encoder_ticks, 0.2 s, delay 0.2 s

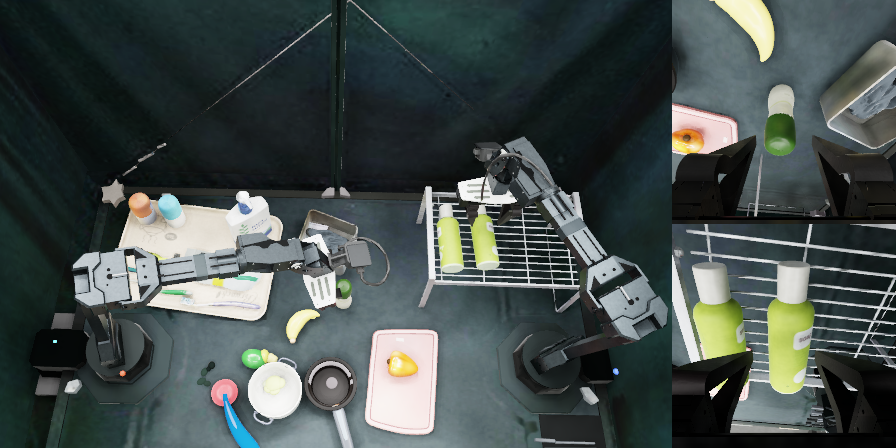R joints -64 -7 5 6 100 24, 246 -308 225, -17 2 -98, 9 -100 -4, 54. L joints 17 11 3 -1 55 4, 135 5 125, 8 -35 -93, 97 23 0, 54. Camera -297 3 1304, 44 0 -90, 3 -100 1
1322,1970,2103,2112,3189,2317,54,2243,2177,2081,2031,2673,2093,54

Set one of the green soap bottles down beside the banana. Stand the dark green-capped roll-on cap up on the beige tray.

1319,1977,2101,2113,3192,2315,55,2243,2172,2084,2032,2668,2097,55
